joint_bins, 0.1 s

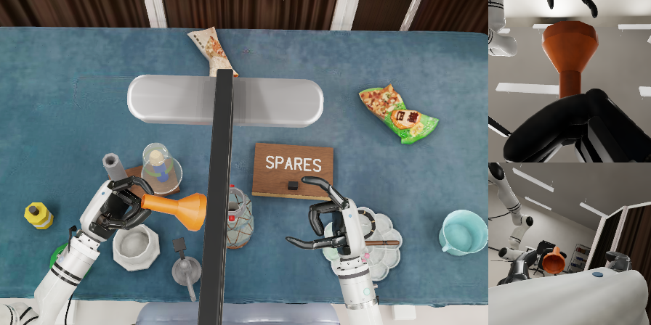R joints 1 -111 29 -82 -122 71 57, 337 -110 284, 8 89 45, 91 -25 34, 96, tips -2 76 139, -10 161 145, -18 70 92, -34 75 80, -51 77 69. L joints -37 -89 8 -78 88 92 -86, 351 148 285, -11 -82 56, 99 -9 6, 24, tips -2 98 117, 17 122 145, 20 69 88, 37 74 78, 53 77 69. Camera 7 -18 1209, 42 0 -91, 0 -100 0

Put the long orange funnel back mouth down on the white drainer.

128 125 129 138 126 137 129 253 128 128 128 128 129 128 128 128 128 128 128 128 128 128 128 128 130 130 131 129 127 128 19 128 128 128 128 128 128 128 128 128 128 128 128 128 128 128
